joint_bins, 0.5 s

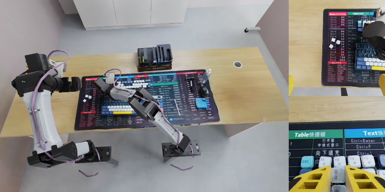R joints 51 142 109 -20 36 39, 447 146 30, 76 0 -65, 0 -100 0, 15. L joints 13 76 99 -83 5 11, 272 298 321, 49 3 -87, 2 -100 -2, 94. Camera -123 -48 936, 45 -1 -89, -6 -100 -1

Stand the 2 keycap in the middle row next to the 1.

128 128 127 130 128 128 36 128 128 128 128 128 128 245
